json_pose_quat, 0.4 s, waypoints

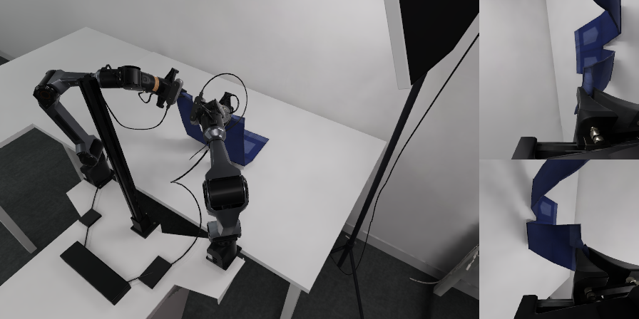R 285 -108 298, 73 28 -63, 63 8 77, 12. L 293 93 301, 77 -16 -62, -61 12 -79, 12. Camera -423 -622 1002, 58 37 -73, 55 -83 1
{"right": {"position": [0.285, -0.108, 0.298], "rotation": [0.217, 0.566, 0.702, 0.374], "gripper": 0.012}, "left": {"position": [0.293, 0.093, 0.301], "rotation": [0.275, -0.570, 0.696, -0.340], "gripper": 0.012}}

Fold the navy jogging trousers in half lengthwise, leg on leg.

{"right": {"position": [0.233, -0.111, 0.246], "rotation": [0.200, 0.580, 0.713, 0.339], "gripper": 0.000}, "left": {"position": [0.239, 0.101, 0.248], "rotation": [0.259, -0.579, 0.710, -0.305], "gripper": 0.000}}
